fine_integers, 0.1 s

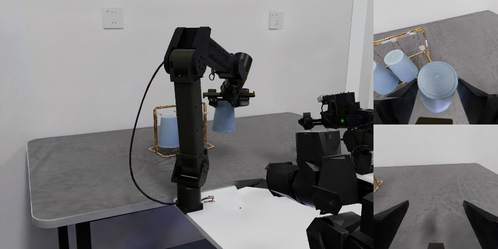R 239 -313 121, 97 -4 -24, -5 -100 -4, 94. L 305 24 196, 76 -26 -59, -33 -94 -2, 64. Camera -806 684 449, 88 -41 -24, -42 -91 0
23945,-31274,12114,-24751,1006,-19303,9397,30517,2415,19641,26499,-4705,13440,6367

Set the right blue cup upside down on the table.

23945,-31274,12117,-24750,1006,-19303,9397,28019,1885,18167,25199,-6450,13297,5030
